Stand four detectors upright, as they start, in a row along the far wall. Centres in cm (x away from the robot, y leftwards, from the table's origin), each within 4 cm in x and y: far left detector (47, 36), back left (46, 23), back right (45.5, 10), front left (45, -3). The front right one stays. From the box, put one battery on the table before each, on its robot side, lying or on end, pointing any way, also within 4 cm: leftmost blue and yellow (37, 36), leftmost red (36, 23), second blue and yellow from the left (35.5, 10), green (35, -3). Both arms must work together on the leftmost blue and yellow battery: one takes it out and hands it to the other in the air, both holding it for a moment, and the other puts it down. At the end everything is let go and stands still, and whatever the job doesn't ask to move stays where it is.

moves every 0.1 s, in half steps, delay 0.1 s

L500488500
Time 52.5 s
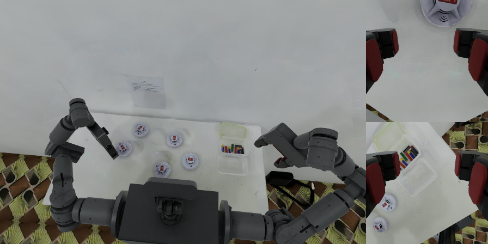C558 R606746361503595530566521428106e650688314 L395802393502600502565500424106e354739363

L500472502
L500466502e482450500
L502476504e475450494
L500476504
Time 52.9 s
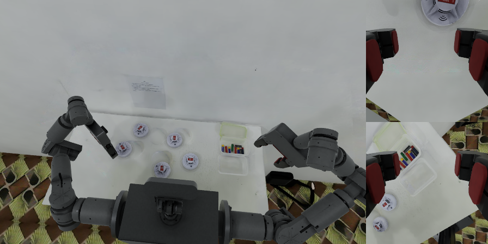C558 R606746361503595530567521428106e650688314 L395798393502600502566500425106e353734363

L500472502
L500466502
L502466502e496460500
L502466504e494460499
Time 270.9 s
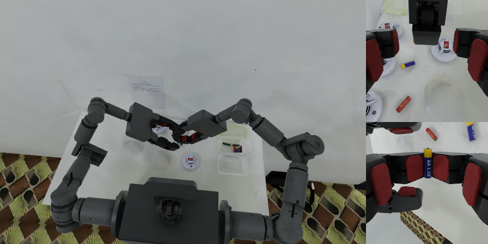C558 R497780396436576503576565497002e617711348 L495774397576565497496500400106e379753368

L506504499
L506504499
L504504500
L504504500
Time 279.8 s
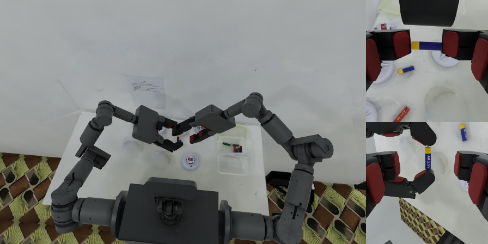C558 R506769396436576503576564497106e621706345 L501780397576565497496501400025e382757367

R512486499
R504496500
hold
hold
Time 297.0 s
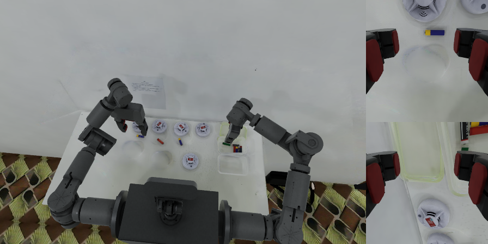C558 R577802422507597525475526407106e616696344 L432795420501600507597501477106e395728375

R500522500
R500520500
R509512491500514500500
R519502484500530500500
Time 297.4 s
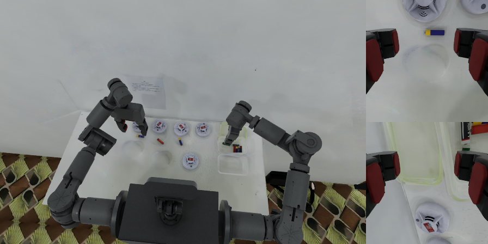C558 R578806422507597525473526407106e616698344 L432795420501600507597501477106e395728375

R515502487500524500500
R515502487500522498500
R520502482500530498500
R515502485500522500500
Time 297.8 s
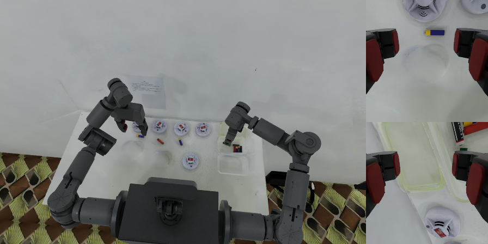C558 R581806420512596524455526415105e615697344 L432795420501600507597501477106e395728375

R510500483502524498500
R510498479503532494500
R512496477505536491500
R510496477505536493500
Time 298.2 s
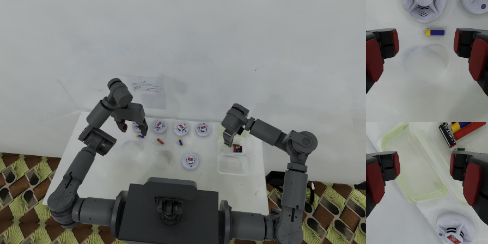C558 R584806416519596522438529427105e612696345 L432795420501600507597501477106e395728375

R510496477505536493500
R510498477505536493500
R510496477505536491500
R510496475503536492500
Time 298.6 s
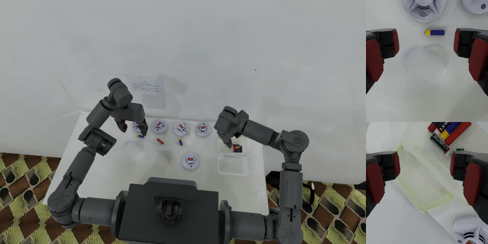C558 R586805412529594520423535448105e605695346 L432795420501600507597501477106e395728375

R508498475503536494500
R508498475503538494500
R506500475502538496500
R502502476500536498500
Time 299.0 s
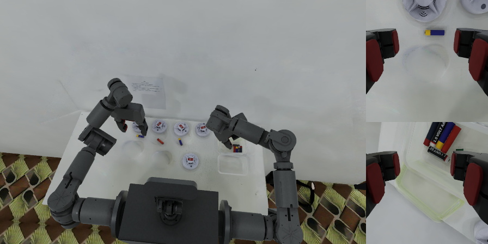C558 R588804407538592513413540472106e596697347 L432795420501600507597501477106e395728375

R500502476500538500500
R498502476500538500500
R498502476498538500500
R500502476498538500500
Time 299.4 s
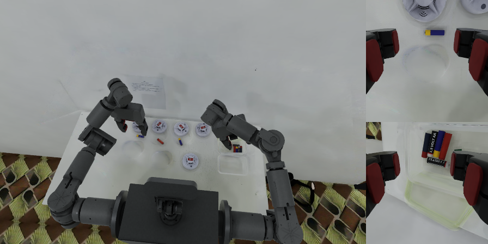C558 R588804403540592502409540497105e587700348 L432795420501600507597501477106e395728375

R500502476500536500500
R500502476500536500500
R497490486498522500500e460520498
R496478496498506502500e478506496
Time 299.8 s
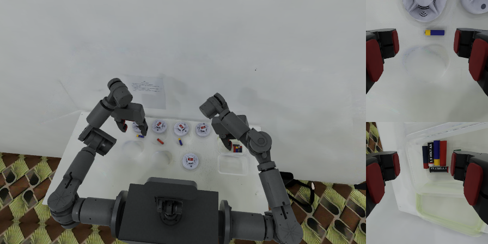C558 R588804399539592491411540520106e578705348 L432795420501600507597501477106e395728375

R496472498e502488498
R496472500e506482497
R500470502502500502500e506482497
R496472500e510482497
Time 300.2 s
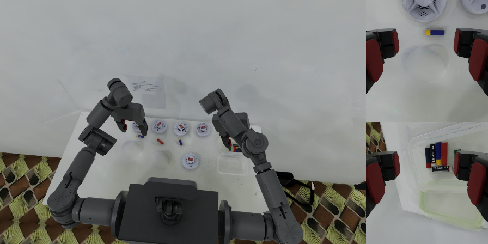C558 R587799398538592490410539521106e572705347 L432795420501600507597501477106e395728375

R500472502500500502500
R491484507501498512500
R479498510504496518500
R479502510504498520500e595480511
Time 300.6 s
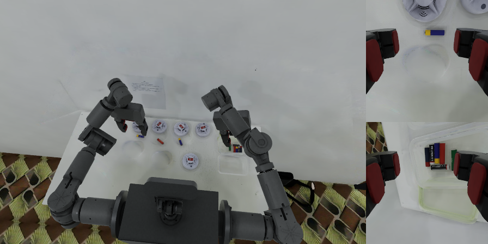C558 R586795399533594492408534520106e576701347 L432795420501600507597501477106e395728375

R485502507504498516500
R487502509503498514500
R485504507503498514500
R485504509503498514500
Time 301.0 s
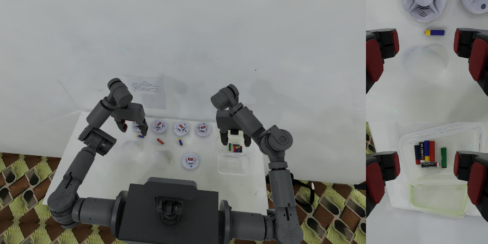C558 R582795400522597495405523519106e590699348 L432795420501600507597501477106e395728375

R487504507503498512500
R489504507501498512500
R490504505501500510500
R494502503501500506500
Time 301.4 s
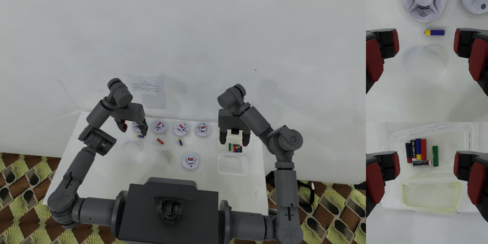C558 R579796402514599496403514518106e597698348 L432795420501600507597501477106e395728375

R494502503503500506500
R492504505503498506500
R494506505501498506500
R494504505501500506500
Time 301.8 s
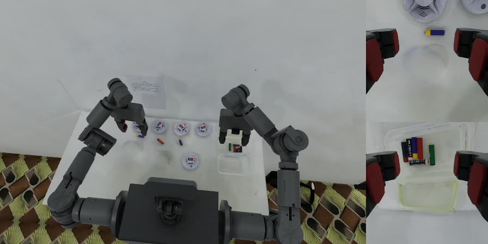C558 R578797403510599498402510517106e601698348 L432795420501600507597501477106e395728375

R494504503
R494504503500500504500
R494504503500498504500
R496502502500498504500
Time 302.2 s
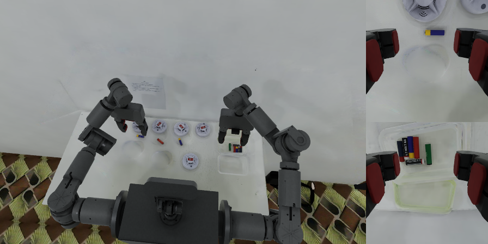C558 R577797403507600498402507517106e603699348 L432795420501600507597501477106e395728375

R496502502500500504500
R496502502
R496504500502500504500
R496502500e518504498
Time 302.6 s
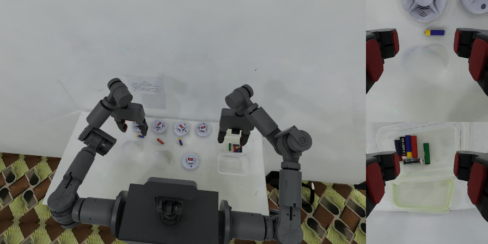C558 R576798404504600499402504517106e605699347 L432795420501600507597501477106e395728375

R498502502500500504500
R498504502
R494504503500498504500
R496502502
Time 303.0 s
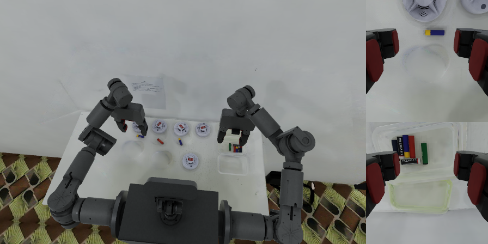C558 R575798404502600499401502517106e607700347 L432795420501600507597501477106e395728375

R496502502500500504500
hold
hold
hold
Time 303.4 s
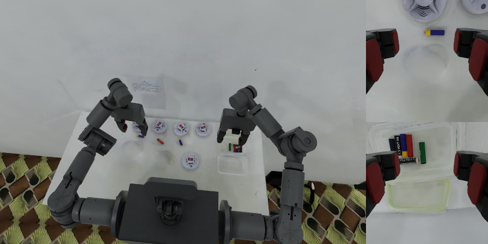C558 R575799405500600499401500516106e608700347 L432795420501600507597501477106e395728375

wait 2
R490502497500496500500
R477504494500490500500
R471504495500488500500
R469504495500490500500
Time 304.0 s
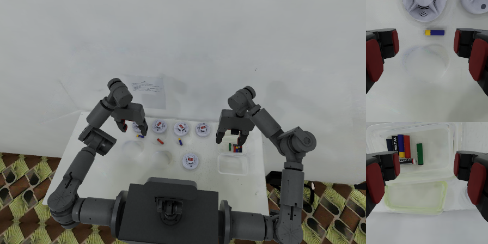C558 R572799404500600499401500512106e608701347 L432795420501600507597501477106e395728375

R475504494500492500500
R488514497
R496524498
R498528500
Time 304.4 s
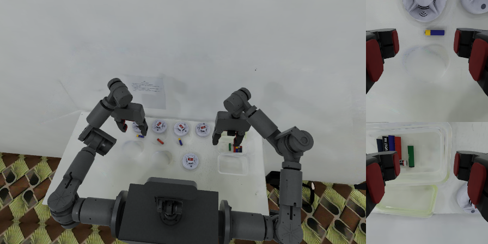C558 R568801403499600499400499507106e606701348 L432795420501600507597501477106e395728375

R500526500
R506520499
R512516499
R514510501
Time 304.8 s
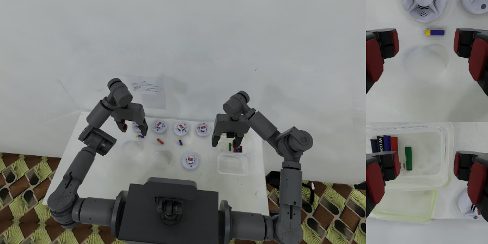C558 R568806403499600499400499507106e608704348 L432795420501600507597501477106e395728375

R514504501
R514500499
R516500498
R516500500
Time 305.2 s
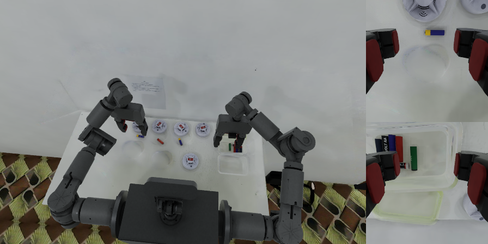C558 R571807403499600499400499507106e610704348 L432795420501600507597501477106e395728375

R516500500
R508488499
R500476500
R498472500
